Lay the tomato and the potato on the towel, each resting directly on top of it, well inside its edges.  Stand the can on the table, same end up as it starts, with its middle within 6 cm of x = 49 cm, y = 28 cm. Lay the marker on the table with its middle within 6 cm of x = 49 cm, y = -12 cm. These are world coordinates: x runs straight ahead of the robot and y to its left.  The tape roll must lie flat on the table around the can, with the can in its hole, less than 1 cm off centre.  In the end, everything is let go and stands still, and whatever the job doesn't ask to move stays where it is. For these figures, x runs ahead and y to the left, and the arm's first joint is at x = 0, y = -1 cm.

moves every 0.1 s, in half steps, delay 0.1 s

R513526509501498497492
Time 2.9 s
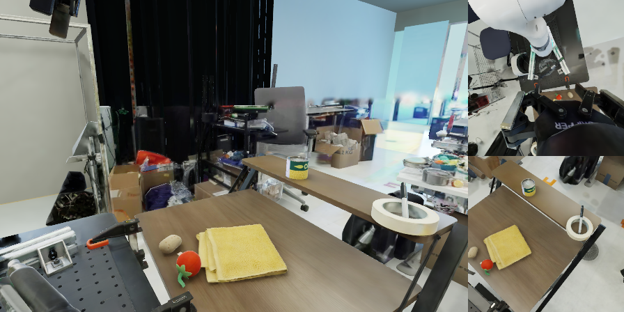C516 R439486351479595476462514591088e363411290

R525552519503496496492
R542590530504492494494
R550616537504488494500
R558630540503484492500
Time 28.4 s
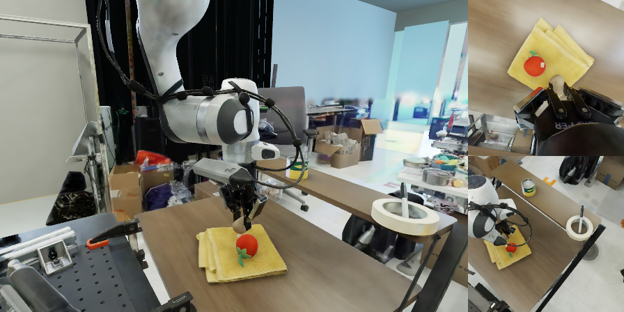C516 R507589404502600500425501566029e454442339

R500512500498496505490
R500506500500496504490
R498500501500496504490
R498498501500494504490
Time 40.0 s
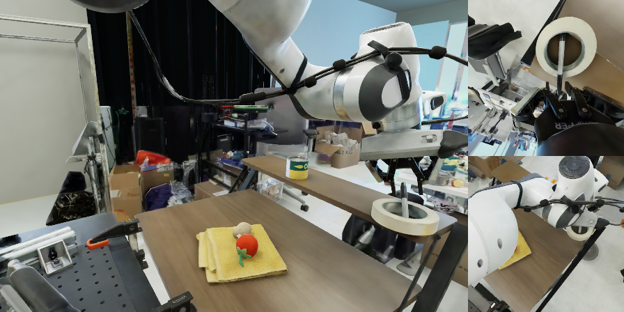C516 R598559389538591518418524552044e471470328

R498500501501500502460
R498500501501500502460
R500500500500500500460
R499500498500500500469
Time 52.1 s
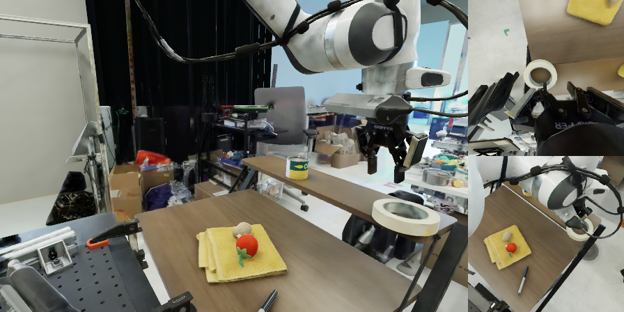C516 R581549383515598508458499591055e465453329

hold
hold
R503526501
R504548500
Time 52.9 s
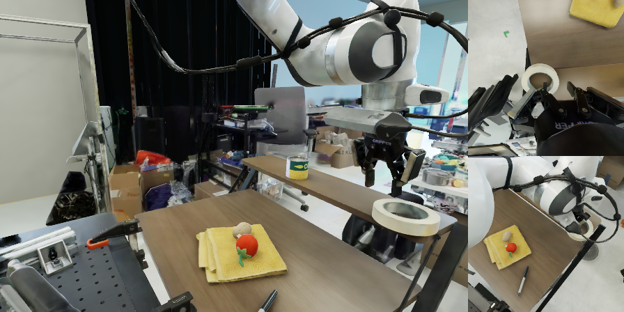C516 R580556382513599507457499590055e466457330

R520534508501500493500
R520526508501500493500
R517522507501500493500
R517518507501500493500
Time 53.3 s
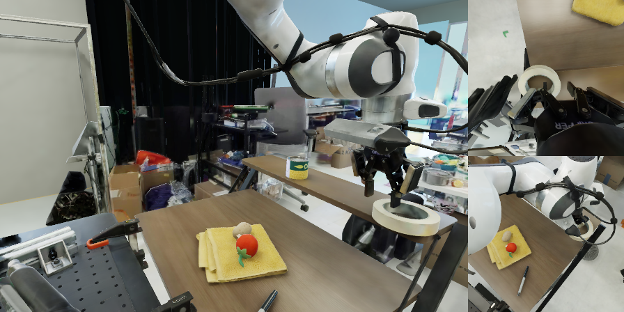C516 R580562383513599507457499590055e468461331

R517518507502500495500
R518518504502500495500
R518518504502500495500
R515512503502500495500
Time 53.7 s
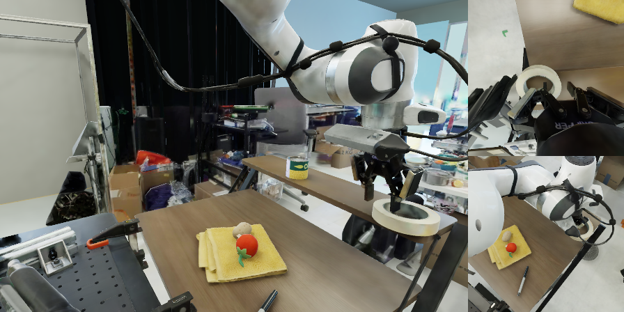C516 R581565383513599507457499590055e468464331

R513508504502500495500
R511502504502502495500
R511500504502502495500
R511500504502502495500
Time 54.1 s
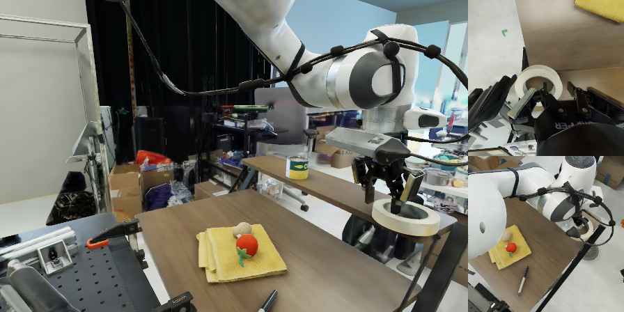C516 R581566383513599507457499590055e469466332

R511500504502502495500
R510500502502502495500
R510500502502502495500
R510500502502502495500
R510500502502502495500
R508500503502502495500
R508502503
R503502501
hold
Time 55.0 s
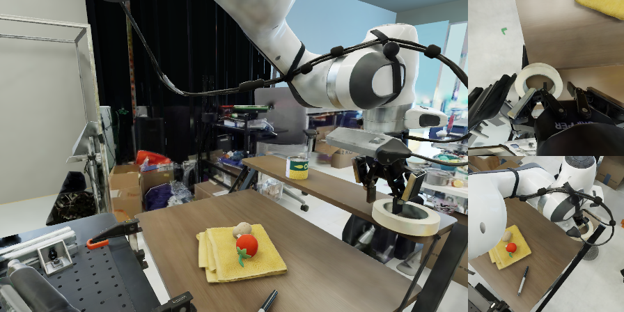C516 R583566384514599507457499590055e469466332

hold
hold
R502502499499500498460
R500502500499500498460
R499502498499500498460
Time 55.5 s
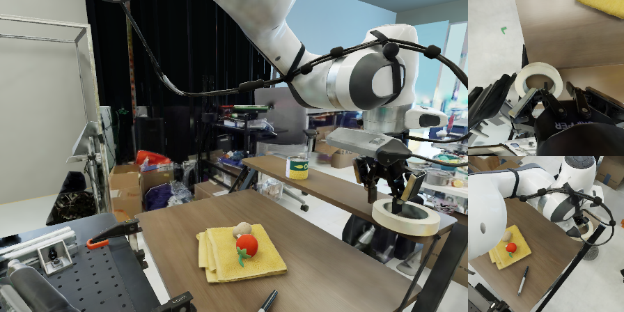C516 R583566384515599508457499590047e469466332

R499502498499500498460
R499502498499502498467
R498502496499502498476
R496502497500502500479
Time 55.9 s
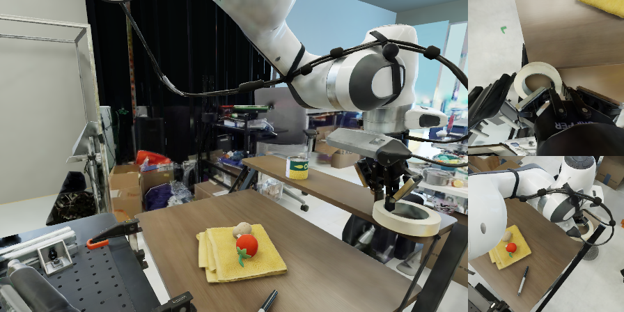C516 R583566384515598508457499590021e469466332

R496502497500502500479
R496502497500502500479
R496502497
R496502497
R496502497
R496502497
R496502497
R496502497
R496502497
R496502497
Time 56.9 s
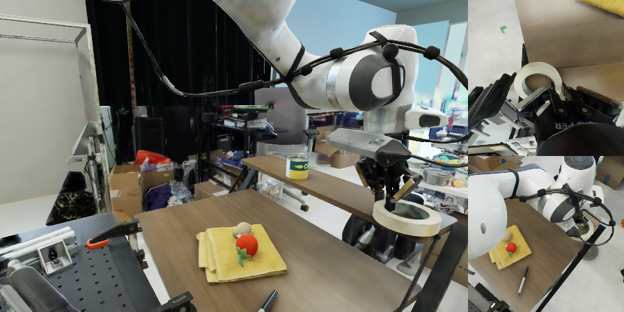C516 R583566384516598508457499591021e469466332

R495502498
R495502498
R495502498
R495502498
R495502498
R495502498
R496502497
R496502497
R496502497
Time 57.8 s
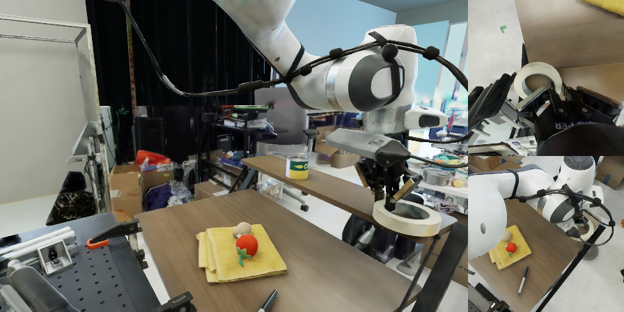C516 R583566384516598508458499591021e469465332

R496502497
R496500497
R496500497
R496500497
R496500497
R496502497
R496500497
R496500497
R496500497
R496500497
R496500497
R496500497
R495468498
R493436499
R463416515498496501490
R432398530
R408420540
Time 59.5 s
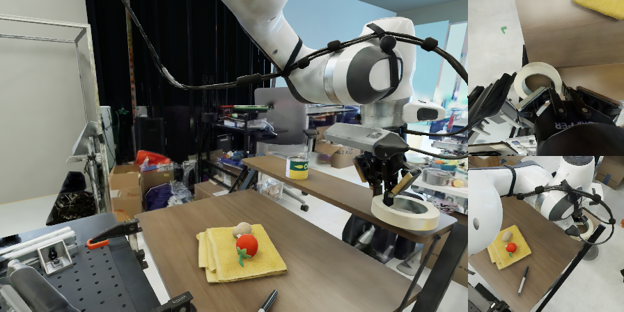C516 R582563384516598508457500590021e468463331

R400444542497496499490
R401470539499496498490
R429482527
R434486525500496496490
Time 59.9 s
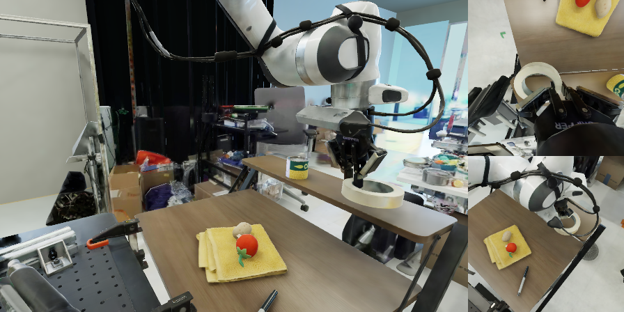C516 R567556392513599507455499589021e461448332

R436484528502496495490
R429484536502496495490
R445480533502498495490
R443478533501498493490
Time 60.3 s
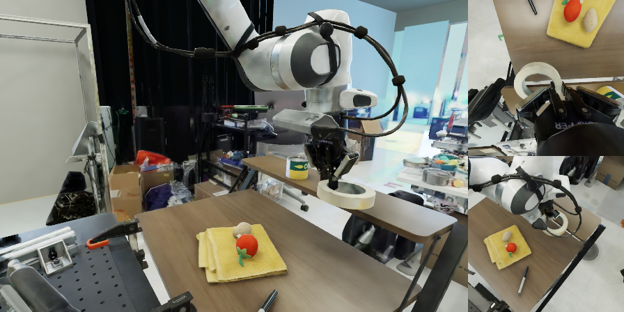C516 R555558395512599508453499588021e457441333

R442478536501498493490
R435480540501498493490
R452478533502498495490
R450478534504498494490
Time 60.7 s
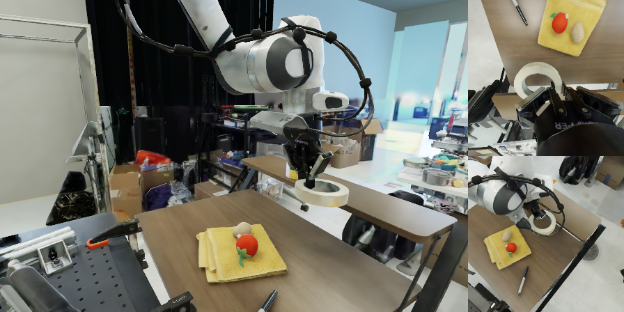C516 R545559400512599507452500588020e453437334

R448478535503498492490
R438480541503498492490
R453478535504498494490
R450478539504498494490
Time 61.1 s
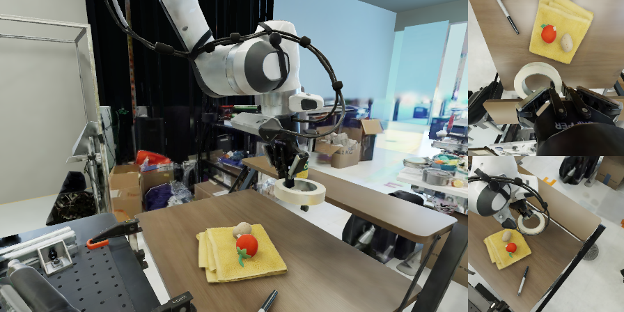C516 R532561405512599508450500587020e449433336

R450478539504498494490
R441480543503498492490
R456478538503500492490
R453478540504500494490
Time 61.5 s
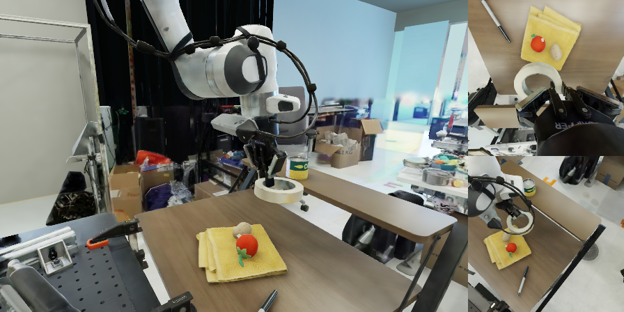C516 R523562409512599508449499586020e445430337

R453478540504498494490
R446480543503498492490
R464478539503498492490
R458478541503498492490
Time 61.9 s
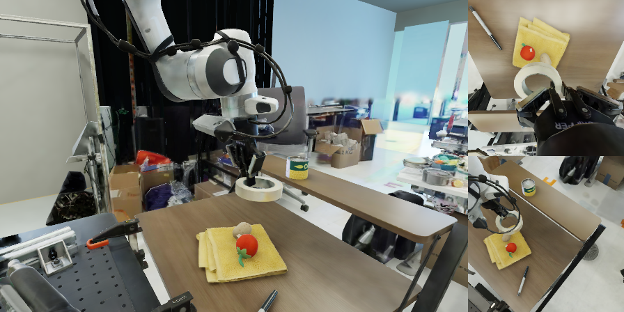C516 R512563413512599508448499585020e441428339

R456478542504498494490
R448480547504498494490
R464480540504500494490
R461480542503500492490
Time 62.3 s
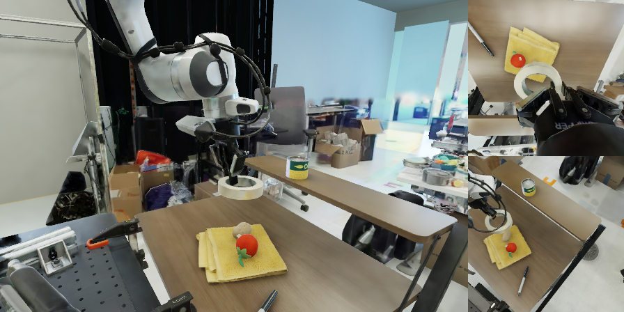C516 R499564419511599508446499584020e437426342

R458480546503500492490
R449482550503498492490
R463480546505498493490
R461480547505498493490
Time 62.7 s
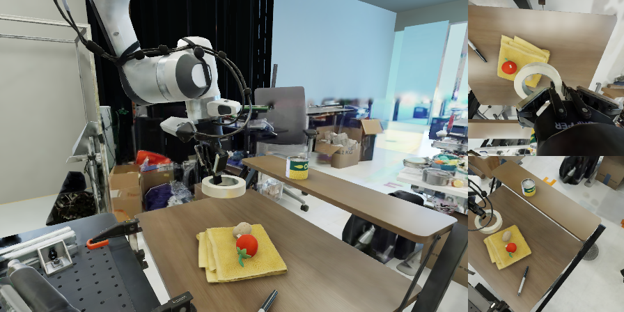C516 R488565423511599507445500583020e434425344

R458480546505498493490
R449482550505498493490
R463480546505500493490
R460482549504500494490
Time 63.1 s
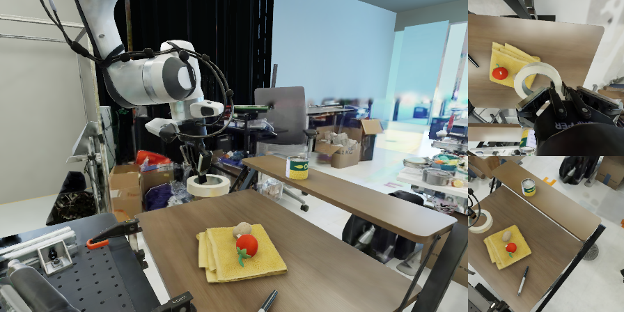C516 R478566428512599508443500582020e430424347

R459484552504498494490
R448486558505498493490
R465484549505498493490
R463498550506498495490
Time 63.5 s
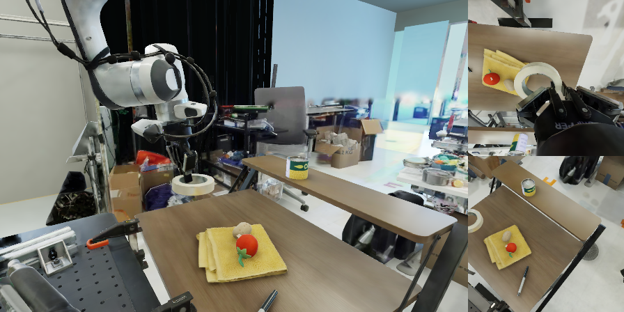C516 R469567432512599507442501582020e427424349

R464510552506498495490
R458522555506498495490
R473520552506500495490
R482540549504498496490
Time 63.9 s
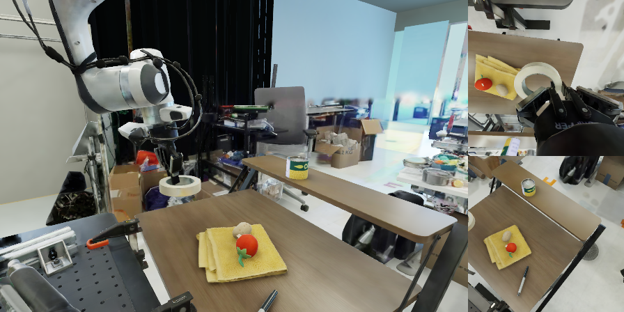C516 R458570435512599508441501581020e423425353

R493556548504498496490
R497572551506498495490
R507558553507498496490
R516560553507498496490
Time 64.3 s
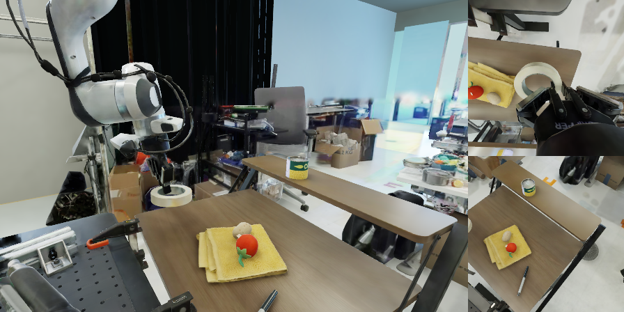C516 R452579436512599507440501580020e423429358

R524556551506500495490
R530554550506500495490
R527548549506500495490
R527540549506498495490
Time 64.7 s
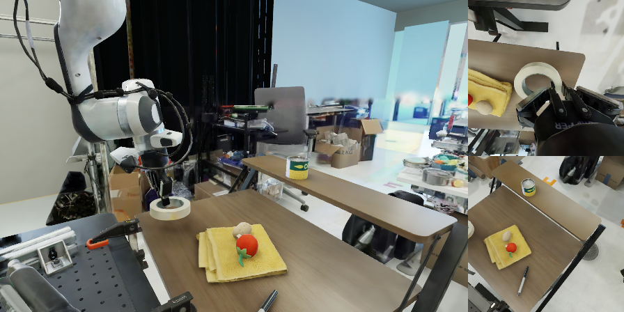C516 R450587436511599507440501580020e424435363

R527532549507500492490
R527524549507500492490
R526520547507500492490
R526516547506500495490
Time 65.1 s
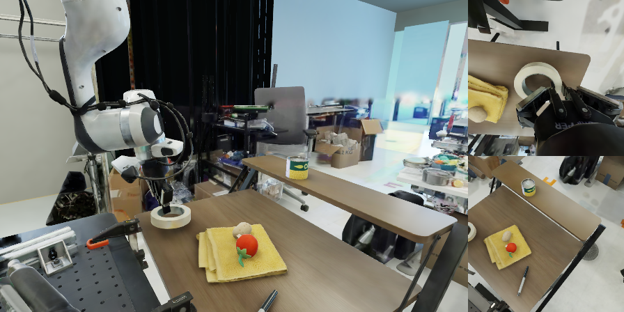C516 R451593437511599508440501580020e424439367

R528516546506500495490
R528516546506500495490
R527512545506500495490
R527508545506500495490
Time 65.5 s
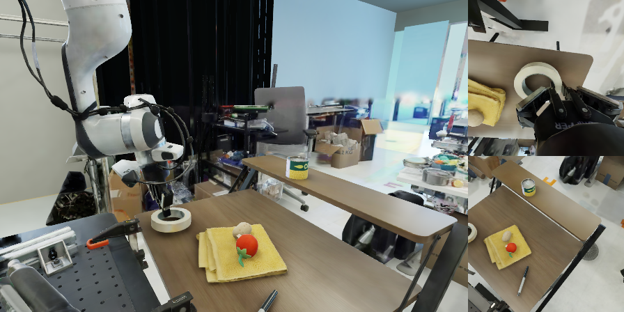C516 R450597437511599507440501580020e424442368

R527502545506500495490
R527498545508500494490
R526498543506500495490
R525498541506498495490
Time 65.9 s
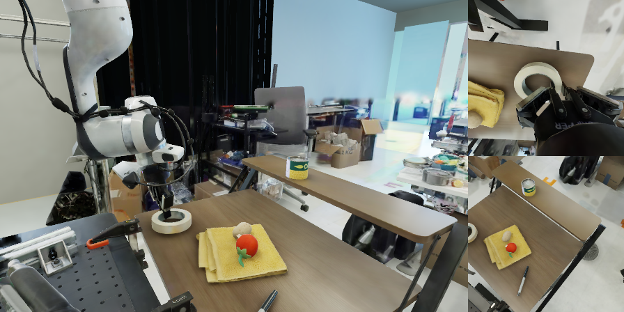C516 R451597437511599508440501580020e425443369

R525498541506498495490
R525498541506498495490
R525498541506500495490
R525498541506500495490
R525498541506500495490
R525498541506500495490
R525498541506500495490
R522498538506500495490
R514500529
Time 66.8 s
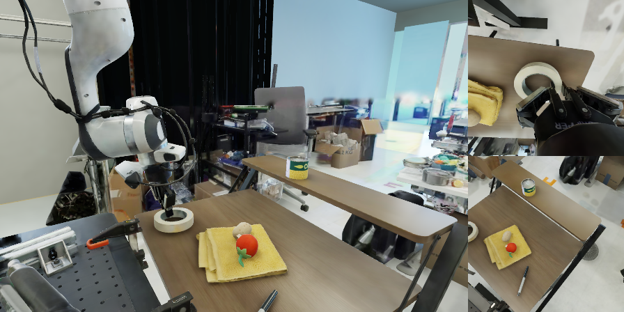C516 R452597440512599509440500580020e425443369

R508500516
R505498509
R504496507
R504496507
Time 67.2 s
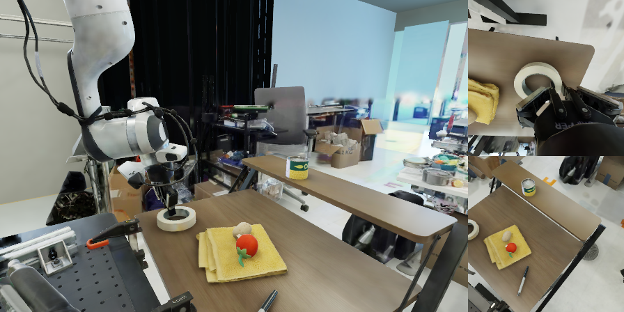C516 R453598442513599510440500580020e424445370

R503496505
R503496505
R504496504
R504496504
R504496504
R503496505
R503496505
R502496504
R502496504
R502496504
R502496504499498498540
R502496504499498498540
R501496502500500500540
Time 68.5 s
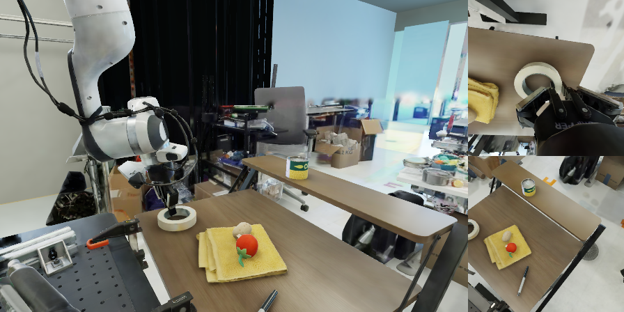C516 R454598442514599511439500580026e424445371

R502498499500500500540
R502498499500500500540
R502498499500500500540
R495468489500500500532
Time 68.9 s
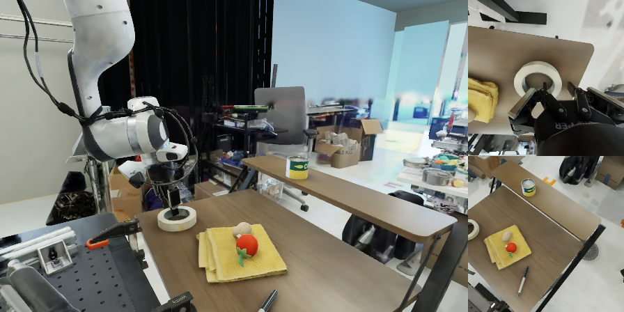C516 R454597443514598511439500579056e424445371

R486438482500500500524
R486394478500500500515
R484358472498500501506
R506338468
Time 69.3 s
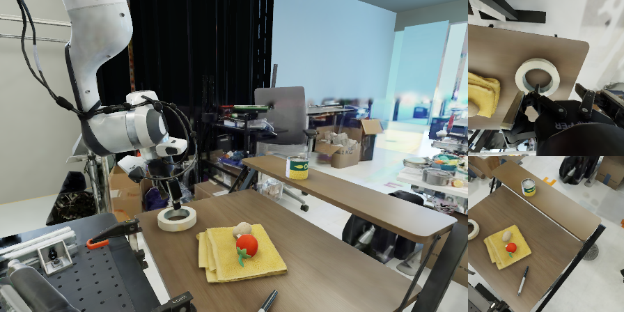C516 R454593444514598512439499579088e424442369

R528332463492498502500
R567356459493496504500
R594382459493496504500
R613418463494494505500
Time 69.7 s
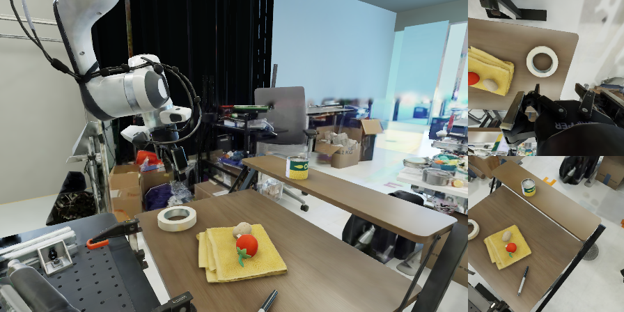C516 R461569444516598513440499580088e423428357

R621442470494494505500
R626456483495494507500
R627462494495494507500
R629466502496492509500
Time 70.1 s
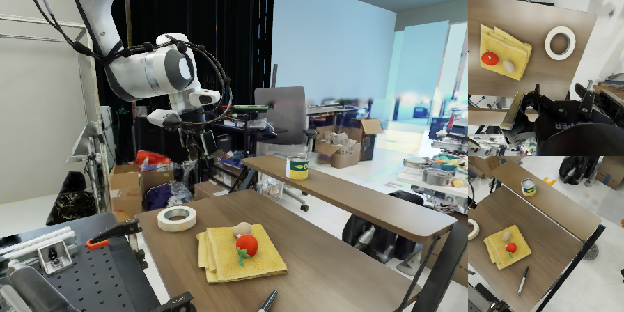C516 R483559439518598512440501580088e429425349

R629470506496492509500
R631474510496492511500
R632474512498492510500
R633474515499492512500
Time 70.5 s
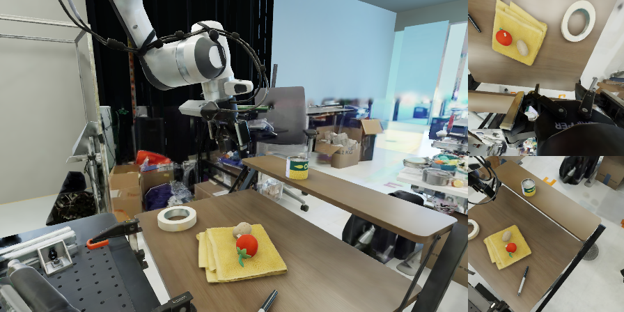C516 R505552438518598511439503579088e436429348

R634474517499492512500
R635472519499492512500
R634472522501492511500
R622476523502492513500
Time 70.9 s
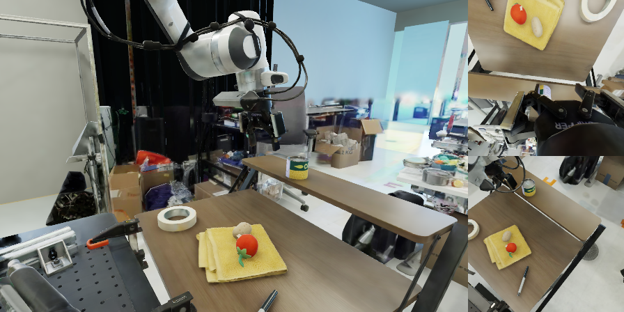C516 R527547437519598509438504579088e444436348

R611480524504492512500
R587488525504492512500
R567492526504492512500
R535498525504492512500
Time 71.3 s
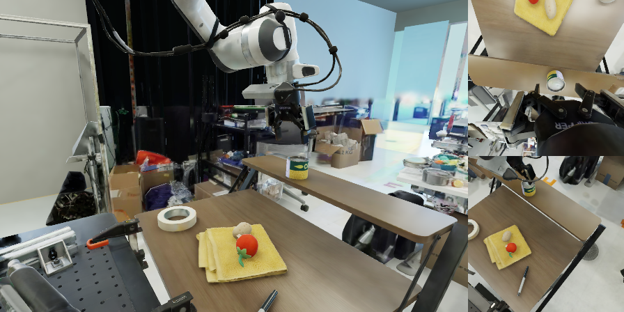C516 R545543437519598508438505578088e451446350

R512500523506492512500
R497500520506492512500
R490498516505492511500
R486496512504492512500
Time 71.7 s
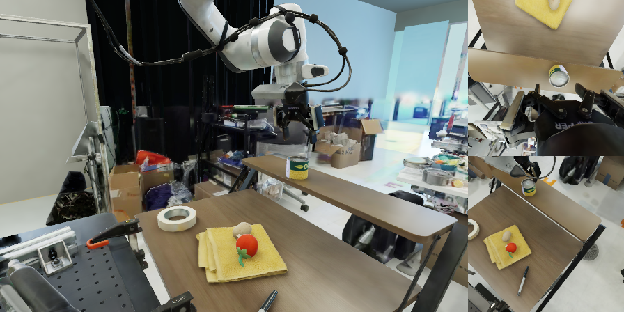C516 R550543439518598509438505578088e453452352

R485496510504494512500
R485498510504494512500
R485498510504494512500
R484500508504492512500
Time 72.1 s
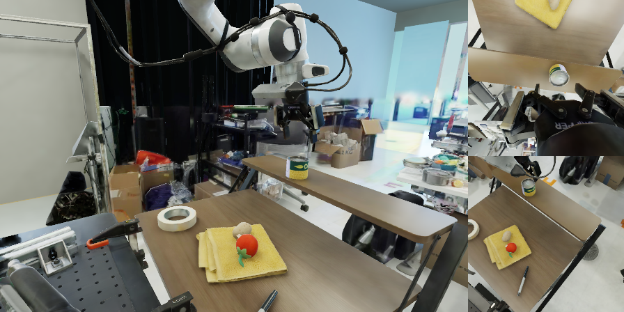C516 R550543439518598509438505578088e453453352

R484500508504492512500
R484498508504492512500
R484498508504494512500
R484498508504494512500
R482498509504494512500
R482498509504494512500
R482498509504494512500
R482498509504494512500
R482498509504494512500
R488498506505494509500
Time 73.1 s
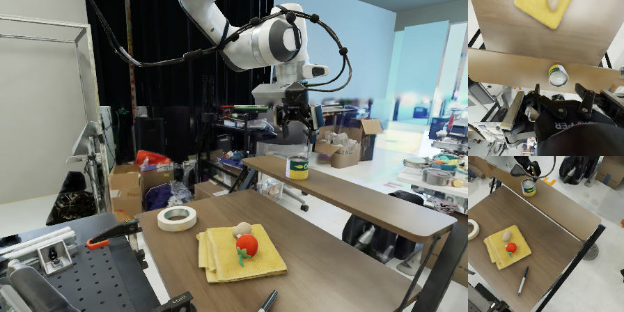C516 R549543439517598509437503578088e453453352

R495498503503494505500
hold
hold
hold
